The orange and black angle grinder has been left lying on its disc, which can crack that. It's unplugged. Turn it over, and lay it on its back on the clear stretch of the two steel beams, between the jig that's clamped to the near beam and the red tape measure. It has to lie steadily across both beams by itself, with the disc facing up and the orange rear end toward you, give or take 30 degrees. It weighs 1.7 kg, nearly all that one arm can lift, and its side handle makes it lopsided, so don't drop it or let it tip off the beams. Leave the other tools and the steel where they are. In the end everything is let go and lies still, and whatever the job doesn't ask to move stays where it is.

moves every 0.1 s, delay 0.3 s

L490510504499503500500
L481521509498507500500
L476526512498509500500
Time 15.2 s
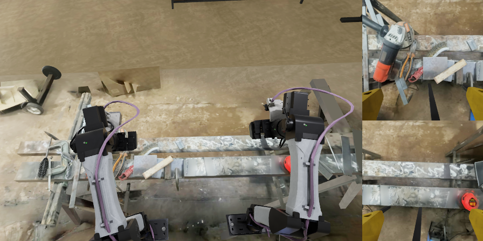C558 R575672347497588548600499508094 L438672338496588547600502506095

L475528517498512500500
L477526519500515500500
L478523518501515501500
L477524518501515501500
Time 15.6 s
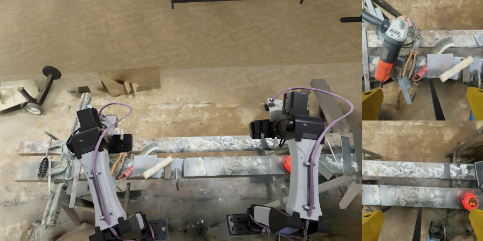C558 R575672347497588548600499508094 L432679339497590543600501503095

L477525518501516500500
L477524517501515500500
L477527517501515500500
L477527517501515500500
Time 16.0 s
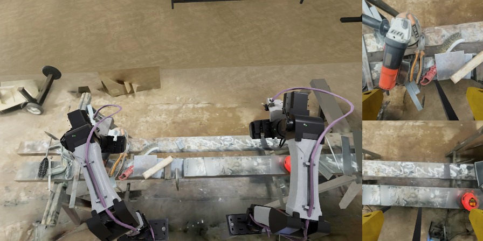C558 R575672347497588548600499508094 L423688343502592540600501493095

L478525516501514500500
L476527516500514499500
L477525516500514499500
L477521516501514500500
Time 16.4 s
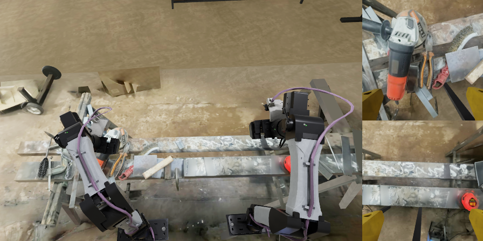C558 R575672347497588548600499508094 L414698346506593537598501482095

L484510514503511500500
L487505512503509500500
L489503511503508500500
L489505511503507499500
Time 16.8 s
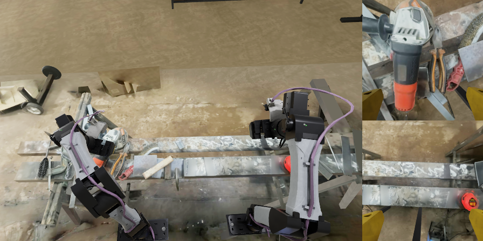C558 R575672347497588548600499508094 L406709350511594531595498470095

L490507508502506499500
L492506507502506498500
L493503507502505499500
L494501507502504498500
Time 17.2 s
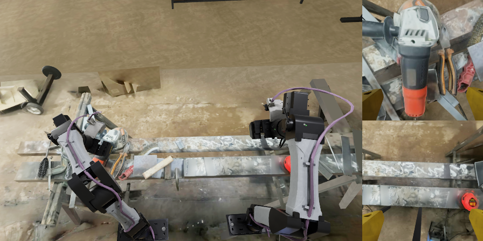C558 R575672347497588548600499508094 L403712352512594531594499465095

L495502507502504498500
L495502506501504498500
L496502505501503498500
L498500504501502498500
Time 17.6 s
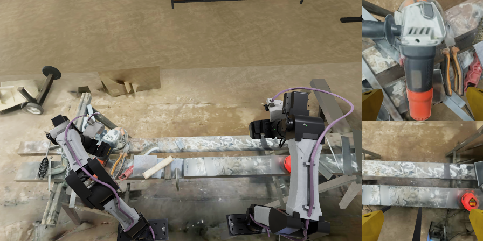C558 R575672347497588548600499508094 L400714353513595530592500462095

L499498502502502498500
L499497502502501498500
L500497502502501498500
L500497502502501497500
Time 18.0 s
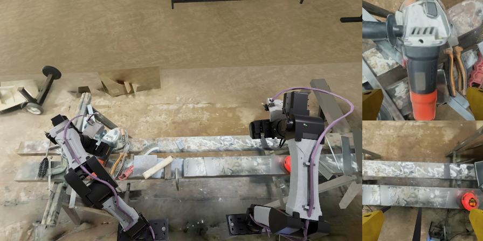C558 R575672347497588548600499508094 L399716354513595529591500460095

L501497502501501497500
L501497502501501497500
L501497502501501497500
L502498502501501497500
L502498501501501497500
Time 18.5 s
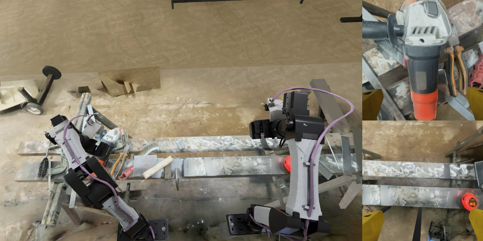C558 R575672347497588548600499508094 L398715354513595530591500459095

L502498501501501497500
L502498501501501497500
L502499501501501497500
L502498501501501497500
L502499501
L501499501
L501499501
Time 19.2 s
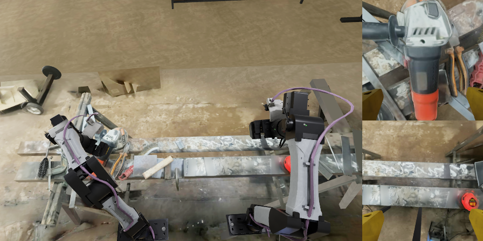C558 R575672347497588548600499508094 L398715354513594530591500459095

L501499501
L501498501
L501498501
L501498501
L502499501
L502498501
L502499501
L502499501
L502513504500499498500
L502528508
L503533509500498497500
L504541510500498497500
L505539514
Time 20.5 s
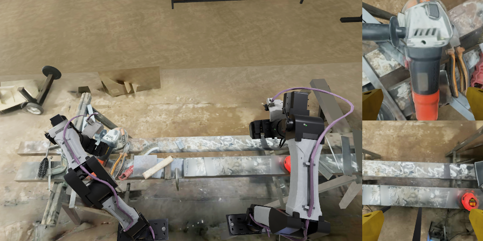C558 R575672347497588548600499508094 L398716355513594531591501459095

L506533515
L505530515
L504526513
L504523511
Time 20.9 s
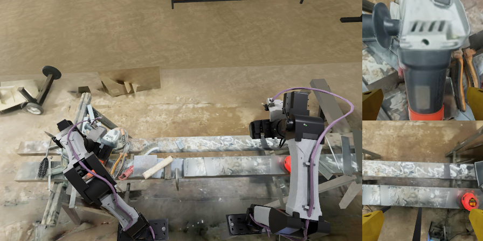C558 R575672347497588548600499508094 L399729357514594530592499460095

L505517508
L506515507
L506514506
L506515505
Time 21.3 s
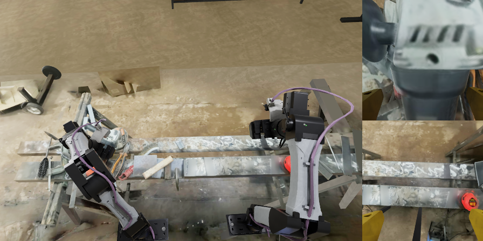C558 R575672347497588548600499508094 L399735359513594531592500460095

L506515503
L506512501
L506509500499499499460
L506507500499499499460
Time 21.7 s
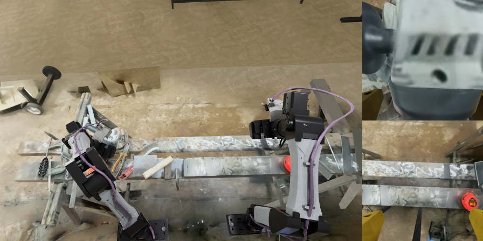C558 R575672347497588548600499508094 L399738361513594532592501460095

L504506501499499499460
L498504503500499501460
L498504503500499501460
L498504503500499501460
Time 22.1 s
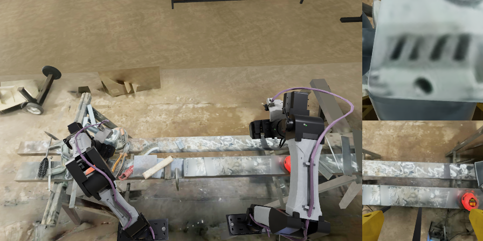C558 R575672347497588548600499508094 L401740361515594531592499460068

L499500502
L499496501499499500490
L499496501
L499496501
L498496502
L498496502
L498496502
L499496501
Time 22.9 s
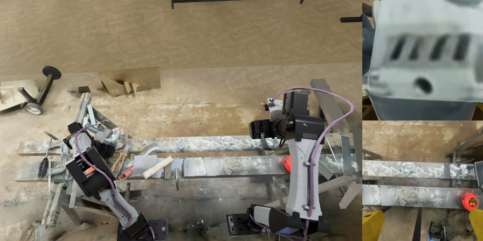C558 R575672347497588548600499508094 L401740361515594531592499460068

L499496502
L498496502
L498496502
L498496502
L498496502
L498496502
L499496502
L499496502
L499496502
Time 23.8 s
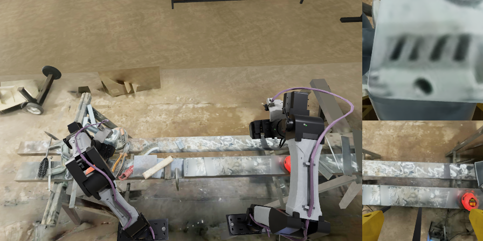C558 R575672347497588548600499508094 L401740361515594531592498460068

L499496502
L498486510506500502490
L497475519510502504490
L496462524512503505490
L495449530513503507490
L495434529514503508490
L495419528516503508490
L494422527518503507490
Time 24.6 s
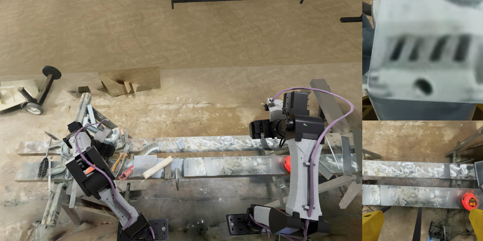C558 R575672347497588548600499508094 L401739361515595529592498460068

L494430528520503507490
L495422523521503507490
L497426521520503506490
L496427523521503507490
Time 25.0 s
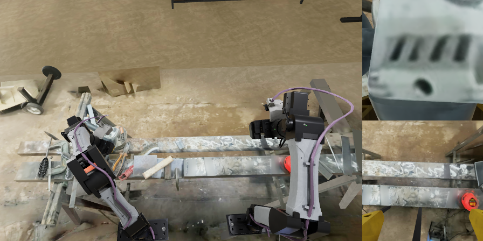C558 R575672347497588548600499508094 L400734362514596524591497459068

L495430526523503508490
L495433527523503508490
L495434527523503508490
L494433527523503508490
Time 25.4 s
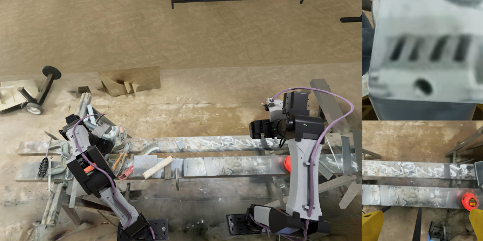C558 R575672347497588548600499508094 L401731361515596522591495460068

L494433527524503508490
L494433527524503508490
L494434528524503508490
L495434528524503508490
L494434528524503508490
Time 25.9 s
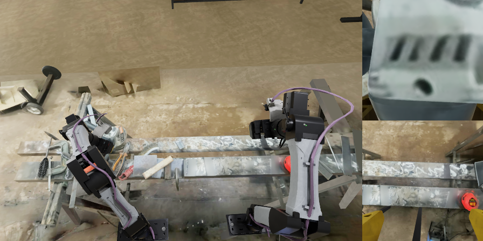C558 R575672347497588548600499508094 L401731360515597521591495460068

L494434528524503508490
L494434528524503508490
L500500500500500500490
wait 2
L501492503503500500490
L501482506506501501490
L501478507508501501490
L501478507508501501490
L500458513511501503490
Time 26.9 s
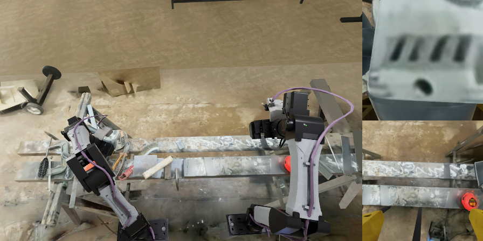C558 R575672347497588548600499508094 L401736359516598515591491460068

L501414523519502507490
L503369527527503511490
L502375526528503511490
L504395520526503510490
L510405510523502508490
L511434504516502504490
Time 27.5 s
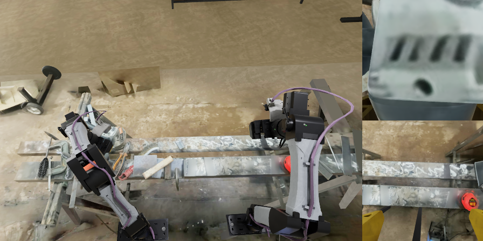C558 R575672347497588548600499508094 L400726361514597519591495460068

L509449506514502503490
L506454510515502504490
L503453513517502505490
L501452516518502506490
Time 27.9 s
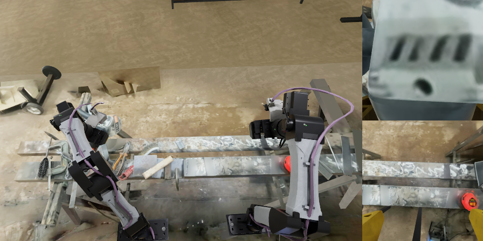C558 R575672347497588548600499508094 L400710363509596527591503459068

L501452516519502506490
L501452516519502506490
L501452516519502506490
L501452516519502506490
L501452516519502506490
L501453516518502506490
L501456514517502506490
L500463512514502505490
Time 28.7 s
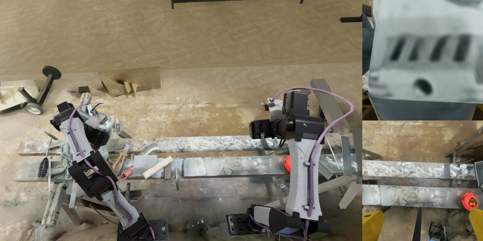C558 R575672347497588548600499508094 L401710362510596526591502459068

L499473509510501504490
L498480508508501504490
L498483507507501504490
L498483507507501504490
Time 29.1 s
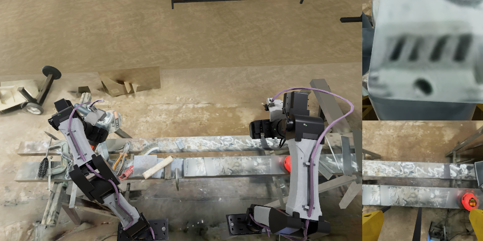C558 R575672347497588548600499508094 L402703364508594534591508459068

R497501509503501503500 L512478506508501499490
R495502519507503507500 L526472505510501495490
R493503527509504510500 L539467504511501491490
R490502532511504512500 L549462504514501487490
R488499535513504514500 L553463503515501484490
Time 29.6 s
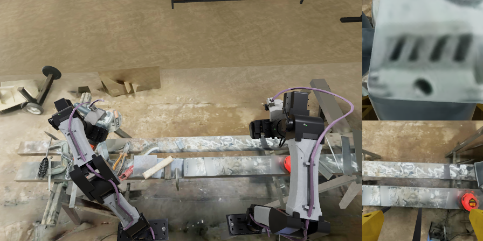C558 R575672348497587549600500507094 L403703364508593535591507459068

R488499534512504513500 L549468503513500483490
R486499536513503515500 L546472506513499481490
R484498538514503516500 L544475509514499480490
R486498532512502514500 L535479510514499483490
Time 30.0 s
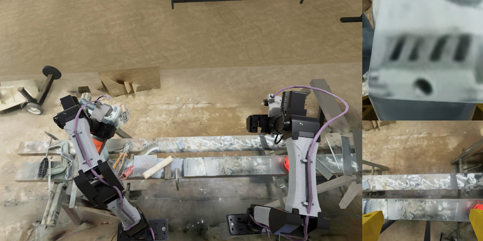C558 R573673355491582556600509503094 L415695365517589542591502459068

R485496533513501516500 L537475513516500481490
R483494535514501518500 L540469517520500479490
R486495529512500515500 L533470518520501482490
R484494529512499516500 L538466518521503480490
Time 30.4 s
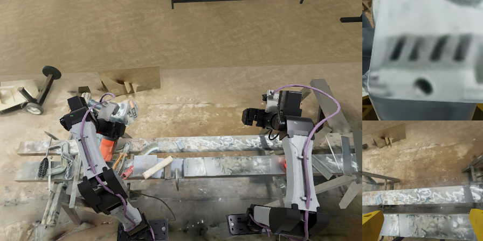C558 R569675364483574565598522500094 L427691364529584546592489463068

R482492530514499518500 L542462519522504477490
R478492531515498520500 L547460518523505474490
R476491531515497522500 L551457516524507471490
R476487528516495523500 L553455514524509470490
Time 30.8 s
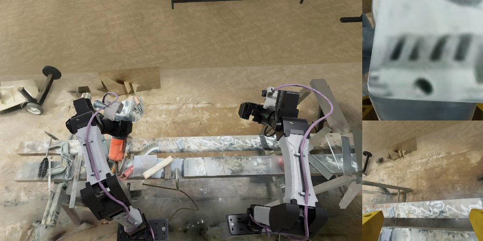C558 R566675371474565572593536501094 L436688365538576553592478466068

R475486526516494523500 L553453512525510469490
R474485521516492523500 L553452510525512469490
R473485517515491523500 L553451507525514469490
R473484511515489522500 L554451503524516470490
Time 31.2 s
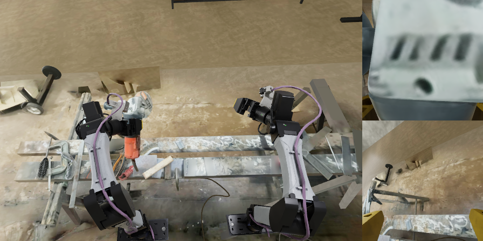C558 R560676378462550578584554506094 L449685366551563559586461467068

R473484507514488521500 L554451499524517471490
R479484504511490516500 L542452499524516478490
R480485500510490514500 L542452496524516480490
R479486497510489514500 L543452494525516480490
